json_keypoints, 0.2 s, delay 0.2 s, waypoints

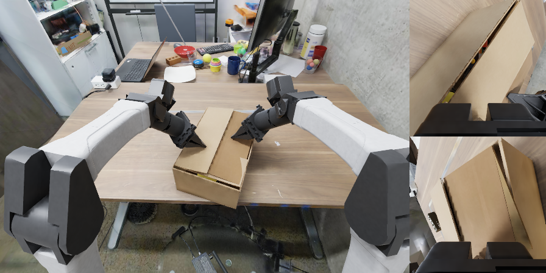R 451 -55 157, 42 52 -75, -48 -57 -66, 0. L 407 45 162, 32 -58 -75, 36 -65 67, 0. Camera 17 26 616, 68 2 -73, 2 -100 -1
{"right": {"points": [400.7, -117.6, 246.4, 455.3, -49.7, 163.3, 445.7, -61.2, 150.0]}, "left": {"points": [367.9, 114.8, 251.2, 410.2, 38.4, 168.2, 402.9, 51.5, 154.9]}}

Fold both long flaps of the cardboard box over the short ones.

{"right": {"points": [406.3, -118.6, 238.8, 461.5, -51.6, 155.2, 451.6, -63.0, 142.0]}, "left": {"points": [358.2, 112.5, 242.2, 398.3, 36.1, 158.1, 390.9, 49.3, 145.0]}}
